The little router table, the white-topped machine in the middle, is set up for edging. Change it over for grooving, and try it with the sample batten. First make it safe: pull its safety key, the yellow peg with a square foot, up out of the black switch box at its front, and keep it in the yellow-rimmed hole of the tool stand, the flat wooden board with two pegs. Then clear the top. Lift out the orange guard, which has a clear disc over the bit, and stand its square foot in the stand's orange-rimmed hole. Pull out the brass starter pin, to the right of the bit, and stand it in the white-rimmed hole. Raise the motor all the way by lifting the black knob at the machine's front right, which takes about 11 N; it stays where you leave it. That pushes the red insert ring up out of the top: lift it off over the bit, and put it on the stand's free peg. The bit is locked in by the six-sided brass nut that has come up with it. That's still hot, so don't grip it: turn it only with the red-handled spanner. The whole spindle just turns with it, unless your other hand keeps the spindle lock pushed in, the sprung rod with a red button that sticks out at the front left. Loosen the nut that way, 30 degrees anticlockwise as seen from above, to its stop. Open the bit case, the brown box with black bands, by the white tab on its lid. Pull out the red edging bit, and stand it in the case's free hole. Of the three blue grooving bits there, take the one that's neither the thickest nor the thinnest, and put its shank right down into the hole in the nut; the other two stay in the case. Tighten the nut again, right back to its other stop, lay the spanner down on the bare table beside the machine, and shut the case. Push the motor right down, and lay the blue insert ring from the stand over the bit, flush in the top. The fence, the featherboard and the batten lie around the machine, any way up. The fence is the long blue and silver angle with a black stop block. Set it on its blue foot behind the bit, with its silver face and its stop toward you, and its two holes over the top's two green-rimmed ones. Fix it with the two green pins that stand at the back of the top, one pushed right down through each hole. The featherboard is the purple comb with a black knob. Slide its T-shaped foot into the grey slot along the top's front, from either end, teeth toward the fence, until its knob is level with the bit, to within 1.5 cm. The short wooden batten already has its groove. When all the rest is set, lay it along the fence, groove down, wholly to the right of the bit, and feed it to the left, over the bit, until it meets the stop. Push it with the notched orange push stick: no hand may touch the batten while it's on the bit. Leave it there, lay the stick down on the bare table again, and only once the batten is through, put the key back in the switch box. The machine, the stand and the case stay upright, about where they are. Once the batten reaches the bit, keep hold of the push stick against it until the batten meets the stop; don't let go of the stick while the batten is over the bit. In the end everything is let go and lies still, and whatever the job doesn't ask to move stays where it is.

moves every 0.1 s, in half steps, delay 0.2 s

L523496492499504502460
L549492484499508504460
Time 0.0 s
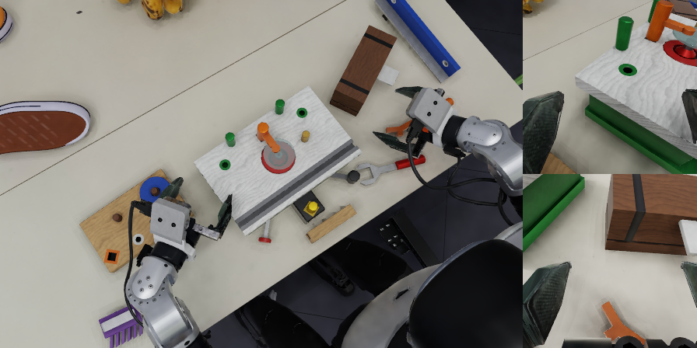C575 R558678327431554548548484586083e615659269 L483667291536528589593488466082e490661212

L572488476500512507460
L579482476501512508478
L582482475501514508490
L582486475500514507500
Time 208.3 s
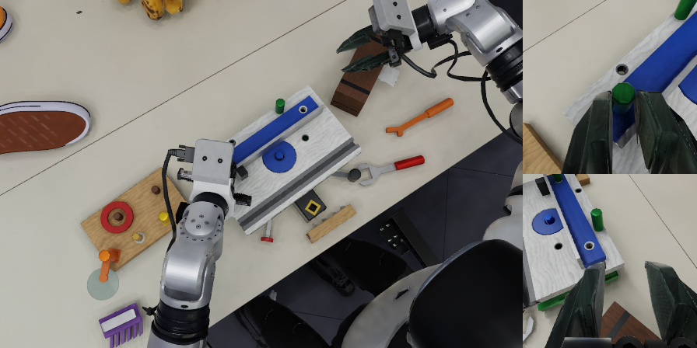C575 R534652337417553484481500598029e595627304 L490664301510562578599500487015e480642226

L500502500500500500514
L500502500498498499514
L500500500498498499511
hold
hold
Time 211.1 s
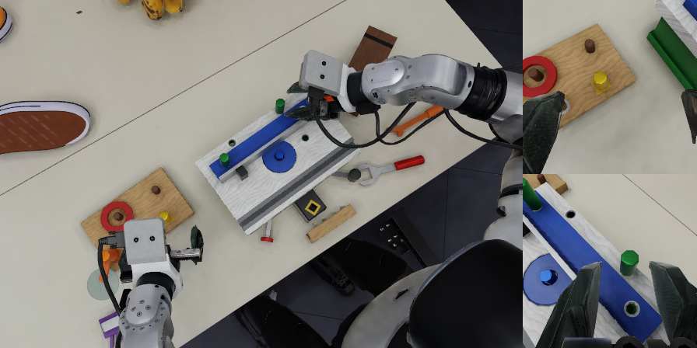C575 R513661323422562509512501599036e590631306 L467667272494570572599496512082e482635199

R480524508 L453510436498482506500
R488516506 L455506433498482506500
R495506504 L457506430497482508500
L463510429495482506500
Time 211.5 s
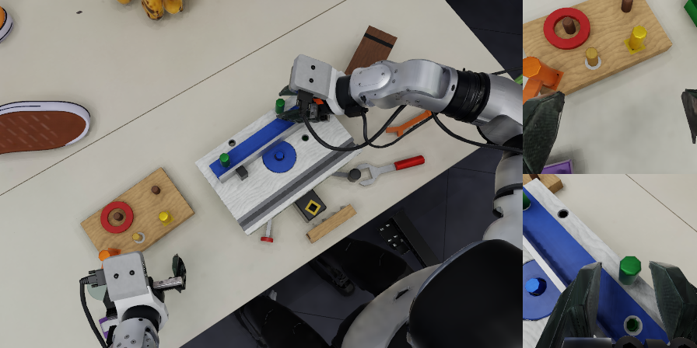C575 R510665324422562510513500599036e587633306 L460672260486572568597496524082e486635191

L463508431495482506500
L468510435494484505500
L475512440493486503500
L479510448493490503500
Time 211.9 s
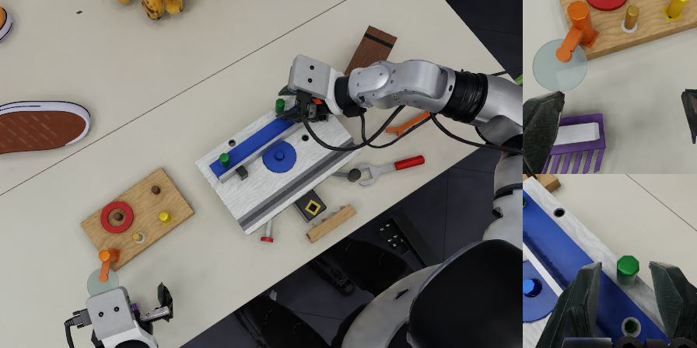C575 R510665324422562510514500599036e587634306 L455674248478573565594497535082e491636185

L484506464495494504500
L486508468495494504500
L489510470494494501500
L491512469494494501500
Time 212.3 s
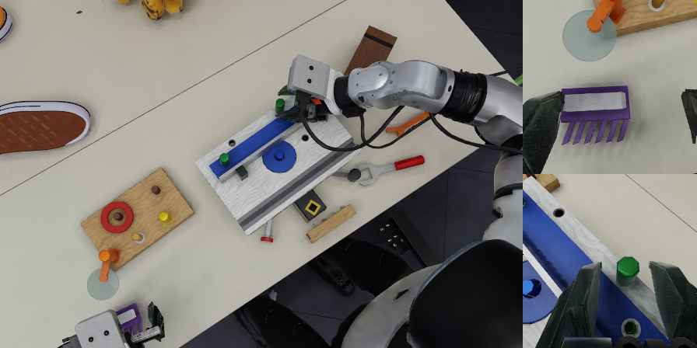C575 R510665324422562511513500599036e587634306 L452675241474574562592498540082e494636183

L491510471494496501500
L493508473494496501500
L492508474494496501500
L494510474493496500500
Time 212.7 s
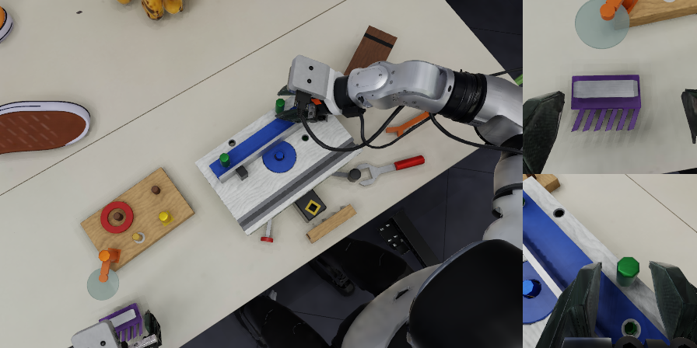C575 R510665324422562511513500599036e587634306 L451676238472574561590499543082e495637181

L493510475493496500500
L497508480494498501500
L498508486
L499508487
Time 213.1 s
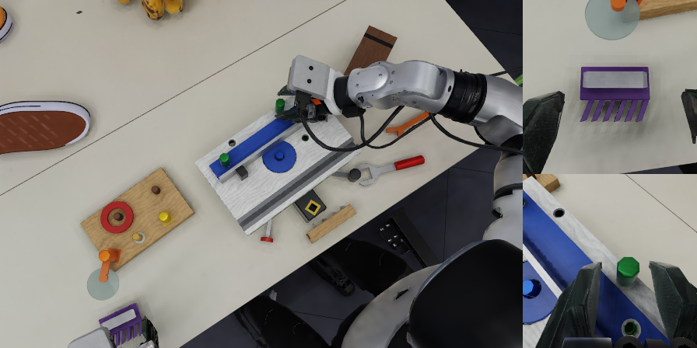C575 R510665324422562511513500599036e587634306 L450677235471575560590499545082e496637181

L500506490
L501506488
L501508488493498500500
L500504493
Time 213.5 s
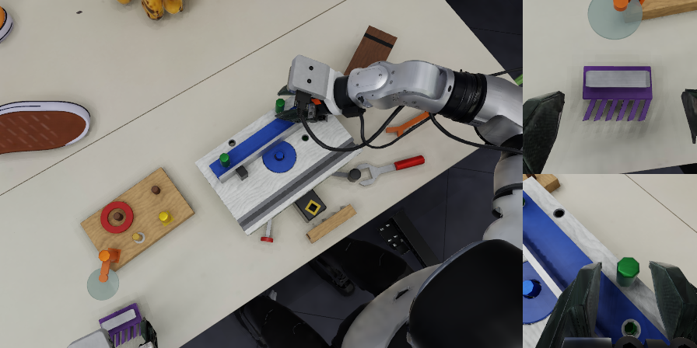C575 R510665324422562511513500599036e587634306 L449677235471574560589499545082e496637181

L501502496
hold
hold
hold
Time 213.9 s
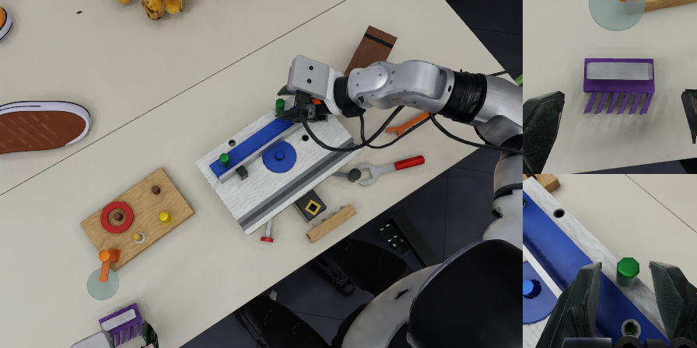C575 R510665324422562511513500599036e587634306 L450678234471576558589500545082e496637180

hold
R500500503
R502500504
R502500504500502500464
R502502501500502500464
R500500500498500499478
